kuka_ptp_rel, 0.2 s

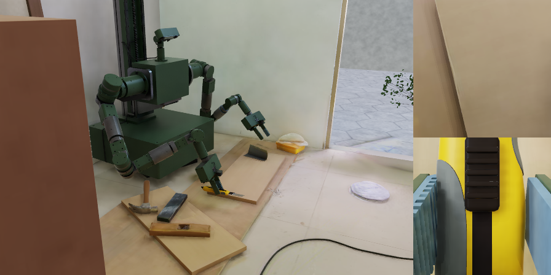R joints 145 -64 -143 -99 45 92 42, 503 -214 85, 40 11 -91, 19 -98 -3, 32. L joints -77 -79 102 -144 1 86 -9, 425 420 145, 70 -5 -71, -11 -99 -4, 64. Camera 1295 -1476 885, -53 78 -34, 83 56 0

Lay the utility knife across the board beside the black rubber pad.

R: PTP_REL {A1 0.44, A2 -6.62, A3 -1.34, A4 1.16, A5 -2.66, A6 1.55, A7 3.82}
R: GRIP(14.7)
L: GRIP(64.4)
